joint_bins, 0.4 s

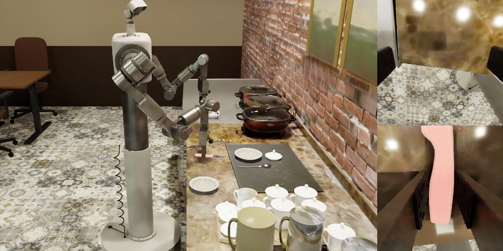R joints 130 -104 -119 -63 9 104 50, 389 -55 15, 0 0 -100, -29 -96 0, 24. L joints -118 -89 106 -107 -12 135 -22, 472 415 187, -3 0 -100, 0 -100 0, 94. Torso joints 371. Base. Head -25 49. Camera -21 -2005 922, 15 93 -34, 99 -16 0

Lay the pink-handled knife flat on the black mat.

129 128 128 125 128 133 128 0 128 128 128 128 128 128 128 255 128 128 128 128 128 128
